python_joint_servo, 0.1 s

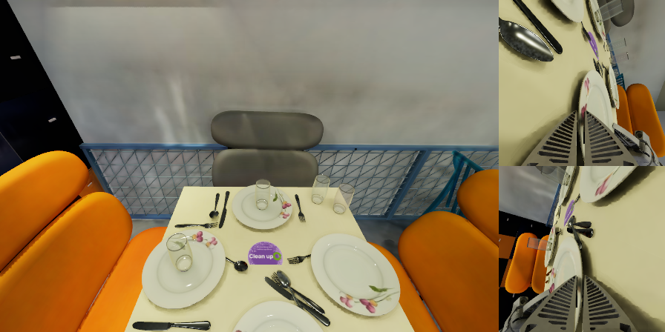R joints -117 -37 19 -108 68 -33 46, 164 -187 25, 48 77 -43, -1 -48 -88, 10. L joints 21 68 145 -120 -111 -62 -31, 142 72 24, 59 -69 -42, 9 -46 88, 10. Base. Camera 55 19 692, 81 2 -58, 2 -100 0
right.servo_j([-2.034, -0.639, 0.337, -1.877, 1.185, -0.580, 0.803])
right.gripper.move(0.010)
left.servo_j([0.373, 1.186, 2.531, -2.101, -1.929, -1.078, -0.544])
left.gripper.move(0.010)
base.move(0.000, 0.000, 0.000)

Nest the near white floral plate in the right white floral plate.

right.servo_j([-2.041, -0.640, 0.347, -1.887, 1.187, -0.588, 0.803])
right.gripper.move(0.004)
left.servo_j([0.365, 1.195, 2.542, -2.114, -1.915, -1.079, -0.534])
left.gripper.move(0.003)
